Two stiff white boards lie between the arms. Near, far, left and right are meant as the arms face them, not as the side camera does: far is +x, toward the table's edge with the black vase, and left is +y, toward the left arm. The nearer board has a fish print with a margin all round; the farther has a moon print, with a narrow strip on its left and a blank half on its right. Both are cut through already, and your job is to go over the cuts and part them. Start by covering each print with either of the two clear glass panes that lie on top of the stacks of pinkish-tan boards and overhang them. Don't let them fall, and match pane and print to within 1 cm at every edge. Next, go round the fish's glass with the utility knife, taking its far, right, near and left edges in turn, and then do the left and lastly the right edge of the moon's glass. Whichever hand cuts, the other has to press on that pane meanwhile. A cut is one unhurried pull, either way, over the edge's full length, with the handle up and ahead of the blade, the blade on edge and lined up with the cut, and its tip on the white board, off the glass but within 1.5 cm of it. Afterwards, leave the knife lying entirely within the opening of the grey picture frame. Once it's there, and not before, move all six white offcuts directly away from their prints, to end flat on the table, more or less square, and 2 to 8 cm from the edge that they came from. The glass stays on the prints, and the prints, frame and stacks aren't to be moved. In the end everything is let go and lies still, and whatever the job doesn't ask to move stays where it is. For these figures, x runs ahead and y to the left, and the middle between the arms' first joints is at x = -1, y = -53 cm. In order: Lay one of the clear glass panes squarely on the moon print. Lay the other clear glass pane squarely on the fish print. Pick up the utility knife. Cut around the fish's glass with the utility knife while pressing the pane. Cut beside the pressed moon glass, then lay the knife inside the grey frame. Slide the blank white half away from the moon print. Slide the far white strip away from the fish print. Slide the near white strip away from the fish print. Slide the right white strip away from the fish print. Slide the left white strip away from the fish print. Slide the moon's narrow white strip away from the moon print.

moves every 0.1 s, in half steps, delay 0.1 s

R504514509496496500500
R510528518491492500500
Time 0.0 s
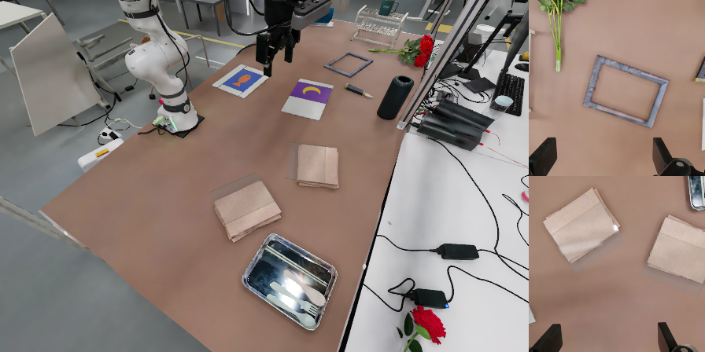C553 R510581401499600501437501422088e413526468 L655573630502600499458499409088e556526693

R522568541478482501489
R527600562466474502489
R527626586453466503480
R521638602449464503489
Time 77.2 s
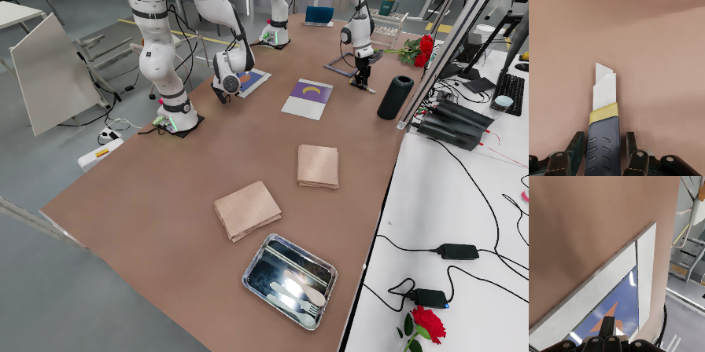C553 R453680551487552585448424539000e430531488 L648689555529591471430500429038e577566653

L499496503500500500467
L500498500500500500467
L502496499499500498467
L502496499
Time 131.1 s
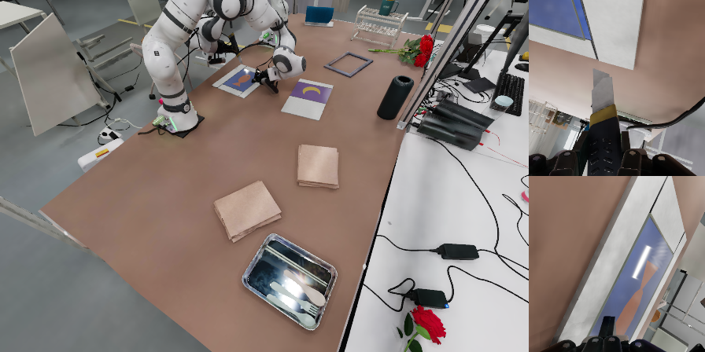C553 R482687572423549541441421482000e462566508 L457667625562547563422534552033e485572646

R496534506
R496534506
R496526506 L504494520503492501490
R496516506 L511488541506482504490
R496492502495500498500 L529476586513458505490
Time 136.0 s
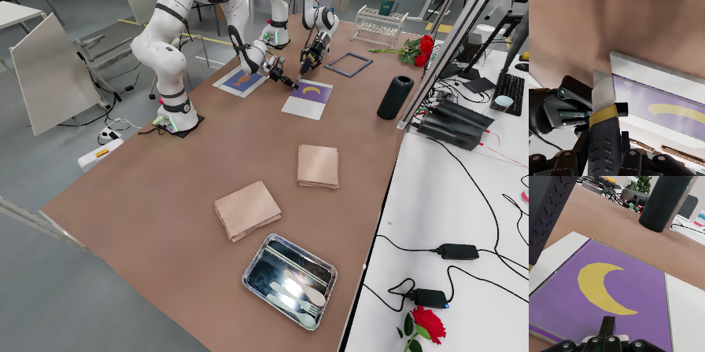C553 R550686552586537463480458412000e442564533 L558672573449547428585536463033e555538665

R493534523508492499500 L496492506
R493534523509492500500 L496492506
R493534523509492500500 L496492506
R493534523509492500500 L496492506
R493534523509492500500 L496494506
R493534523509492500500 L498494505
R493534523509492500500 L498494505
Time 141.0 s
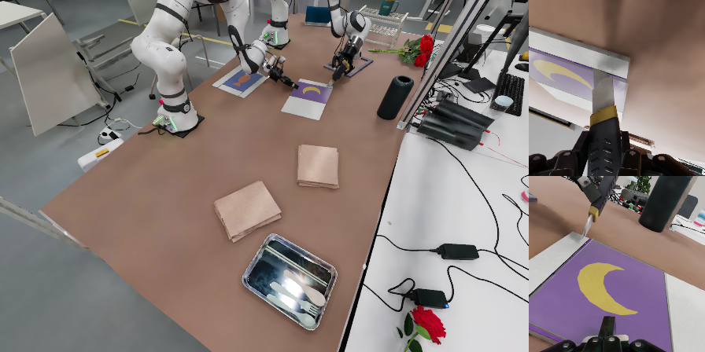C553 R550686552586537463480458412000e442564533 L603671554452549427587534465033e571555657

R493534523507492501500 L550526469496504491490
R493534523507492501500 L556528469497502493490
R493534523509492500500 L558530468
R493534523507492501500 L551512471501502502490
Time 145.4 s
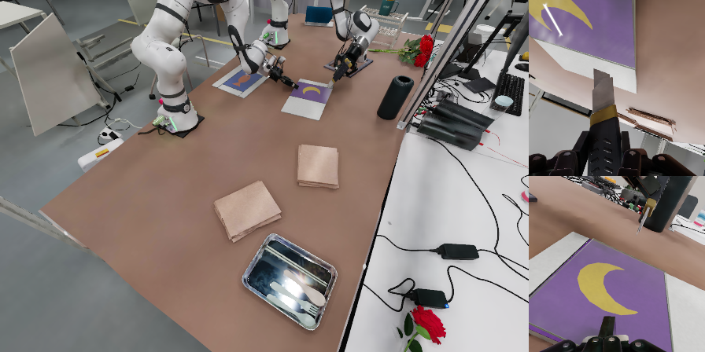C553 R550686552586537463480458412000e442564533 L594659532441540430581537454032e571561651

R493534523507492501500 L362510429491496510490
R493534523507492501500 L356514454493494505490
R493534523507492501500 L352518491497490499490
R493534523509492500500 L349512520502490495490
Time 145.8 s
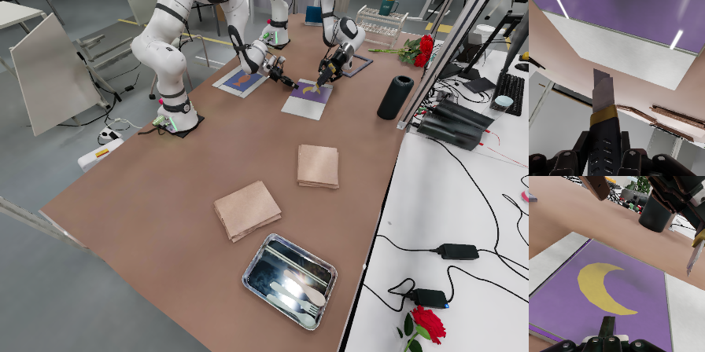C553 R550686552586537463480458412000e442564533 L571660522438535430578541452032e565561648

R493534523509492500500 L352514551507488490490
R493534523507492501500 L357514571510488487490
R493534523507492501500 L381524576510490487490
R493534523507492501500 L403532573510490487490
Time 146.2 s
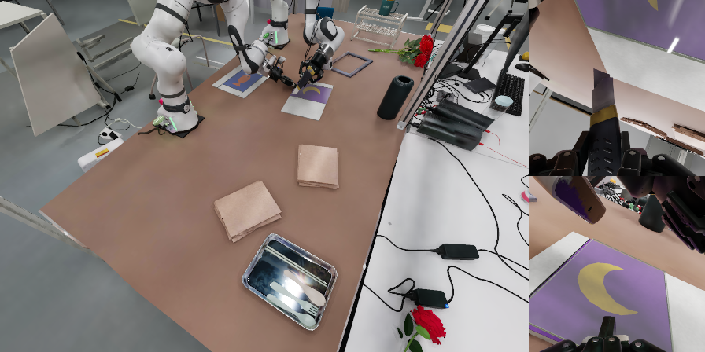C553 R550686552586537463480458412000e442564533 L547665527442541429581539457032e556553649

R493534523507492501500 L454530544505492491490
R493534523507492501500 L495526518502494495490
R493534523509492500500 L518516496497494497490
R493534523507492501500 L526510484495494498490
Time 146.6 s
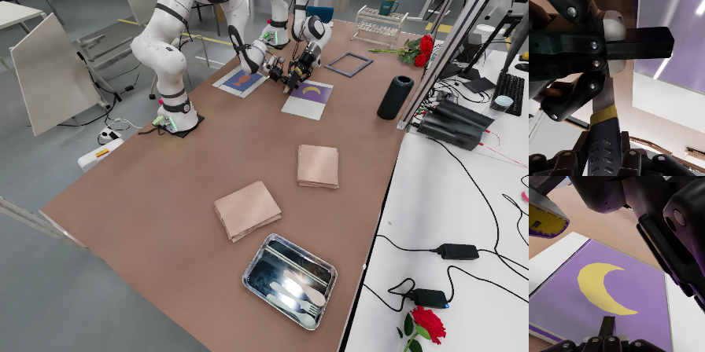C553 R550686552586537463480458412000e442564533 L537670536445547431583538460032e551548651

R493534523507492501500 L522508481496494500490
R493534523507492501500 L518506481496494500490
R493534523507492501500 L514506481496496500490
R493534523507492501500 L514506481496496500490
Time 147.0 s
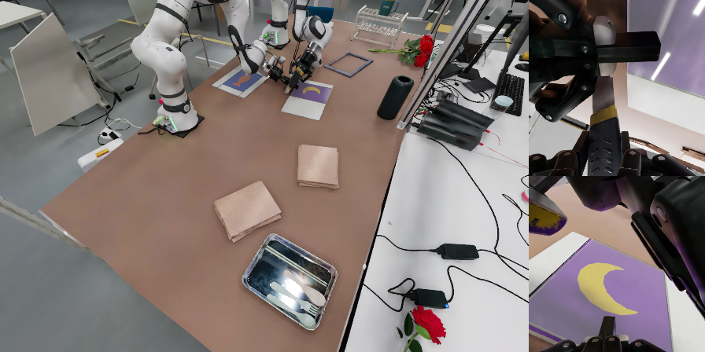C553 R550686552586537463480458412000e442564533 L539670536446548431584538460032e552548651

R493534523507492501500 L513508479496496500490
R493534523507492501500 L515508478496496500490
R493534523507492501500 L513508479496496500490
R493534523507492501500 L511508480
R493534523509492500500 L507506482
R493534523507492501500 L505504482
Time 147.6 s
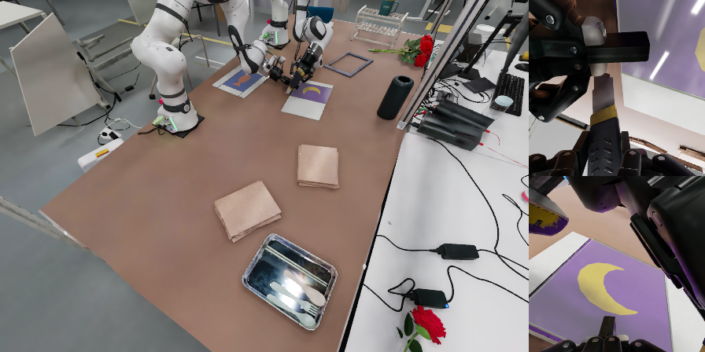C553 R550686552586537463480458412000e442564533 L540671535446547430584537460032e552549651

R493534523507492501500 L504504485
R493534523507492501500 L502504490
R493534523507492501500 L502502495
R493534523507492501500
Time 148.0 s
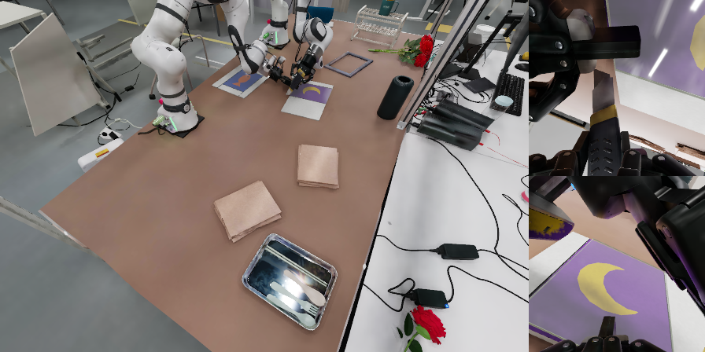C553 R550686552586537463480458412000e442564533 L541672533447546429584537461032e553550650

R493534523507492501500
R493534523507492501500
R493534523507492501500
R493534523507492501500
R493534523507492501500
R493534523507492501500
R493534523507492501500
R493534523507492501500
R493534523507492501500
R493534523507492501500
R493534523507492501500
R493534523507492501500
R493534523507492501500
R493534523507492501500
R493534523507492501500
R493534523507492501500
R493534523507492501500
R493534523507492501500
R493534523509492500500
R493534523507492501500
R493534523507492501500
R493534523507492501500
R493534523507492501500
R493534523507492501500
R493534523507492501500
R493534523507492501500
R493534523507492501500
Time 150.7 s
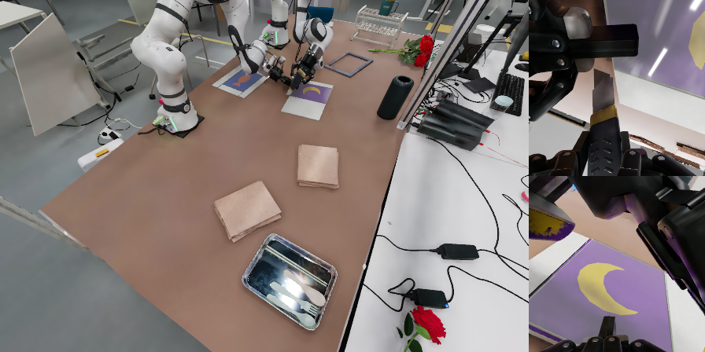C553 R550686552586537463480458412000e442564533 L541671533447546429584537461032e553550650

R493534523507492501500
R493534523507492501500
R493534523507492501500 L502502499
R493534523507492501500 L502504499
R493534523507492501500 L503508497
R493534523507492501500 L505512496
R493534523507492501500 L510518493
R493534523507492501500 L516522491
R493534523509492500500 L529526485
R493534523507492501500 L540530481
R493534523507492501500 L548528475
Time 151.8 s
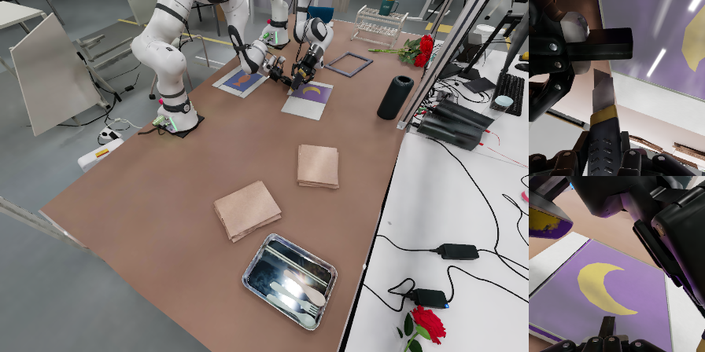C553 R550686552586537463480458412000e442564533 L543672533448547429585536462032e554550650

R493534523509492500500 L552528469
R493534523509492500500 L553526466
R493534523507492501500 L552522464
R493534523507492501500 L549522463500504504490
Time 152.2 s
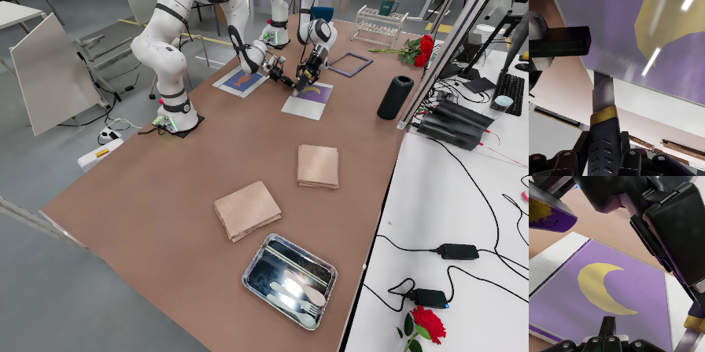C553 R550686552586537463480458412000e442564533 L550673531450547428586535463032e556552649

R493534523507492501500 L548522464501504506490
R493534523507492501500 L546522465501504506490
R493534523507492501500 L548522466501506506490
R493534523507492501500 L548522466501506506490
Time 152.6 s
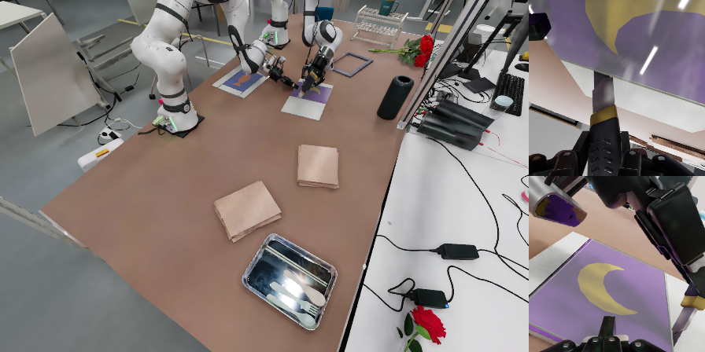C553 R550686552586537463480458412000e442564533 L557673528450547427586534463032e558555648

R493534523507492501500 L550522465501506506490
R493534523507492501500 L548522466501506506490
R493534523507492501500 L549522468502506505490
R493534523507492501500 L549524468502506505490
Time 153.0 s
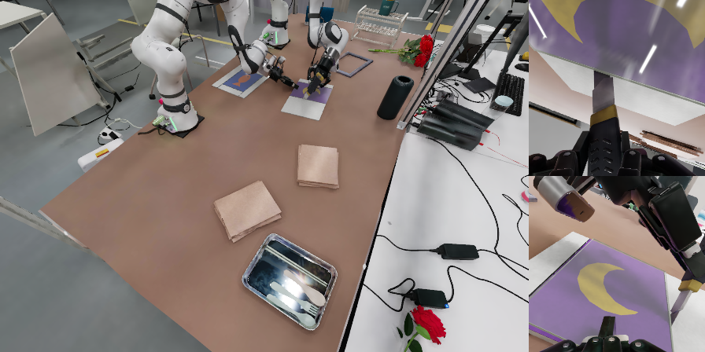C553 R550686552586537463480458412000e442564533 L565673524450546427586534463032e561559647

R493534523507492501500 L549524468502506505490
R493534523507492501500 L549524468502506504490
R493534523507492501500 L547524468502506504490
R493534523507492501500 L547524468502506505490
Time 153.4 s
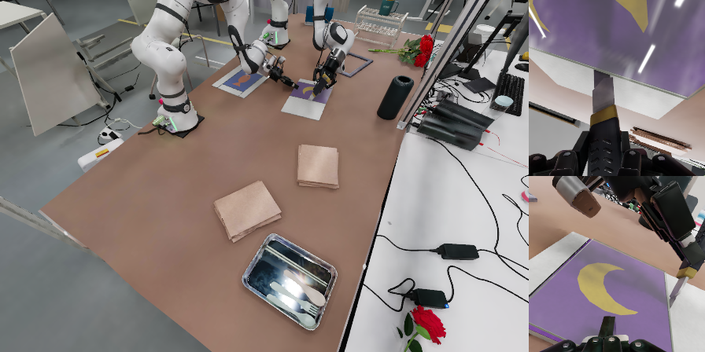C553 R550686552586537463480458412000e442564533 L572672521450546427586534463032e563562645

R493534523507492501500 L547526468502506505490
R493534523507492501500 L550526469502506505490
R493534523509492500500 L550528469502506504490
R493534523507492501500 L548526470502506504490
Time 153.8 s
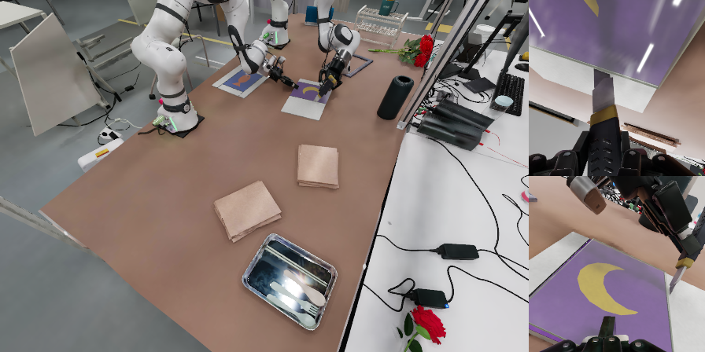C553 R550686552586537463480458412000e442564533 L579672518450546427586535463032e565566644

R493534523507492501500 L546526471502506504490
R493534523507492501500 L541522473501506497490
R493534523507492501500 L534520474499506492490
R493534523507492501500 L533518475499506492490
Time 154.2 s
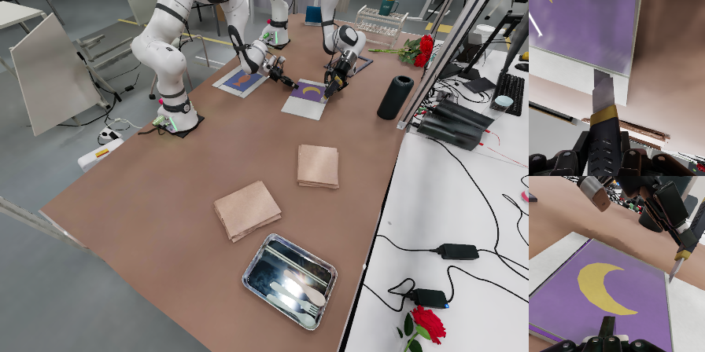C553 R550686552586537463480458412000e442564533 L586672514451546426587533463032e567571643

R493534523507492501500 L535520476499506492490
R493534523507492501500 L543522474500506496490
R493534523507492501500 L548524475503506497490
R493534523507492501500 L542508475505506502490
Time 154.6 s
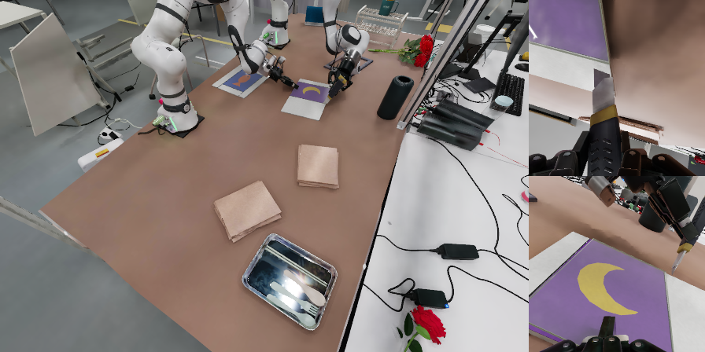C553 R550686552586537463480458412000e442564533 L591670511453546425588529462032e568573643

R493534523507492501500 L534490478506506508490
R493534523507492501500 L522486481507506510490
R493534523507492501500 L516488486507506510490
R493534523507492501500 L509504492507506506490
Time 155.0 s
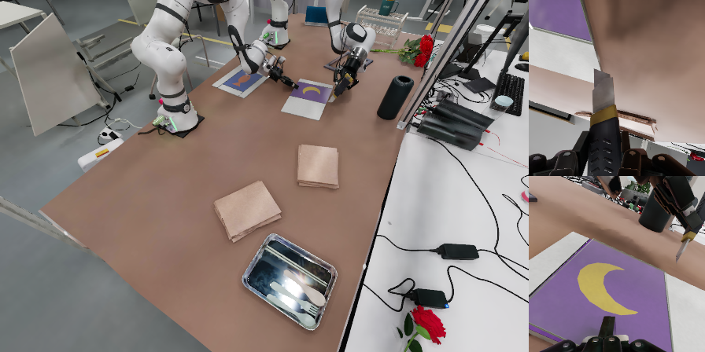C553 R550686552586537463480458412000e442564533 L596665508452546425587531463032e569575642

R493534523507492501500 L503518497506506504490
R493534523507492501500 L500528500506506504490
R493534523507492501500 L499530503506508504490
R493534523507492501500 L498530501505508502490
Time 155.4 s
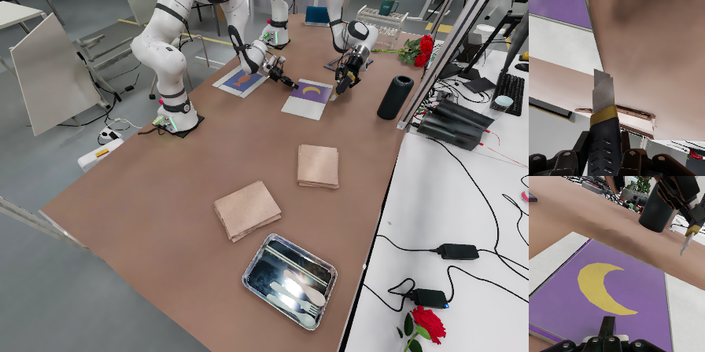C553 R550686552586537463480458412000e442564533 L596663508451546425587532463032e570576642

R493534523507492501500 L500528500505508502490
R493534523507492501500 L505524498
R493534523507492501500 L507512495
R493534523507492501500 L506502493
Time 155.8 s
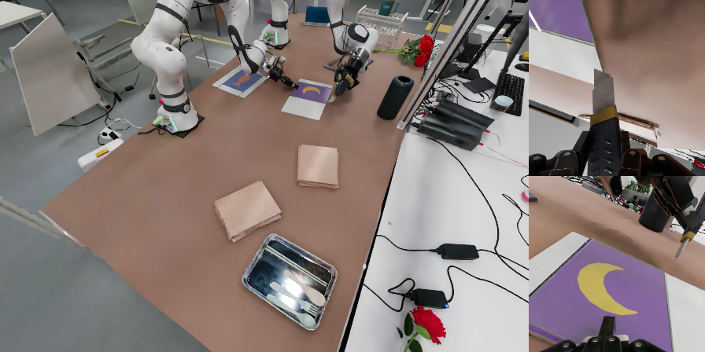C553 R550686552586537463480458412000e442564533 L596667509449547428586534461032e570578642

R493534523507492501500 L504494494
R493534523507492501500 L500490496
R493534523507492501500 L498492501
R493534523507492501500 L496496502
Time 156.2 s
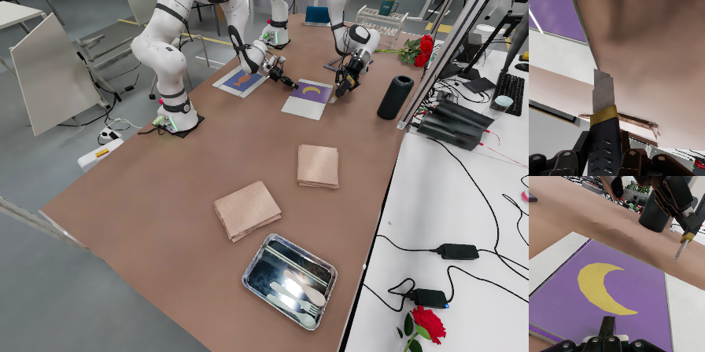C553 R550686552586537463480458412000e442564533 L597667507448547428585534460032e571581641

R493534523507492501500 L497500503
R493534523507492501500 L495500504
R493526523507492501500 L499496522505500498490
R493516523507492501500 L503494542510504493490
R493492523507492501500 L512484593525508482490
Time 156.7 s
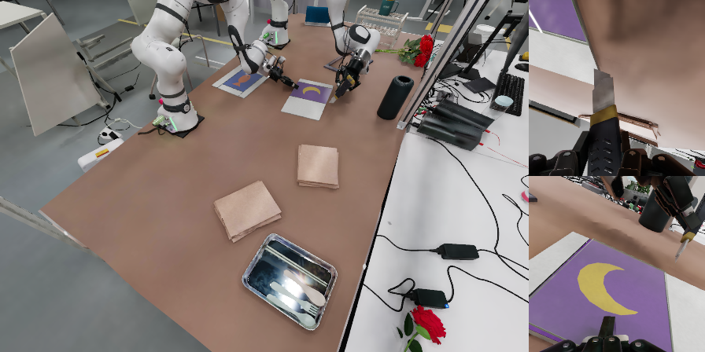C553 R550686552586537463480458412000e442564533 L597667508448547429585534460032e571580642

R494466520507492501500 L519472638537512475490
R499450498497496512514 L524466675547516467490
R505434476488500523508 L525462697553516462490
R510430443477508538521 L524472705554518459490
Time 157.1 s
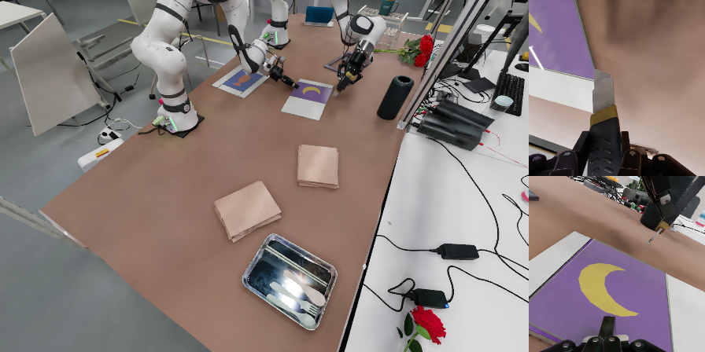C553 R551686551585538463482455412006e442563532 L602667524451566443587529459032e569569645

R514432422472512551509 L521484707554518459490
R514442417472510560526 L523496704553518457490
R515450424475508563514 L528506699552520455490
R514460437481502567526 L536512692550520454490
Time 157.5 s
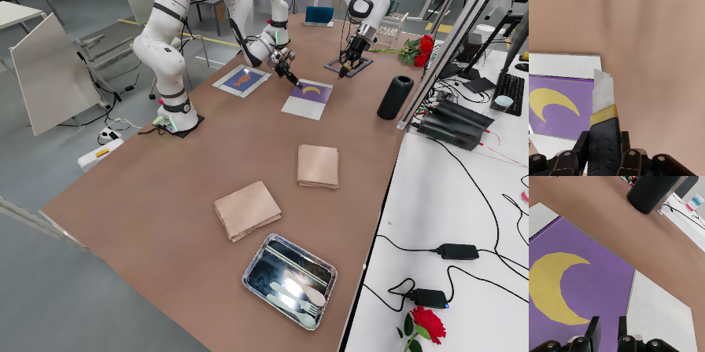C553 R554679538569551449490437423027e444557525 L610666553465589471588521457032e561553651

R514468446486498567514 L541514685547522453490
R517472453495492568526 L550518679543524453490
R519472454499490568515 L555520675543526453490
R524474455505486567526 L559520671538530453490
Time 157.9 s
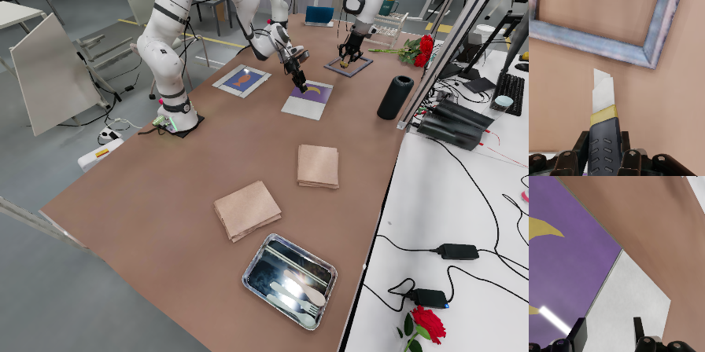C553 R557678526545569443515431429053e450555516 L620669581486599501586513451032e554546654

R527474458510482568514 L564520666536532454490
R531478460517476564522 L569516662535538454490
R537486464525472563511 L570512661534540457490
R543496468533468560514 L572512650529542461490
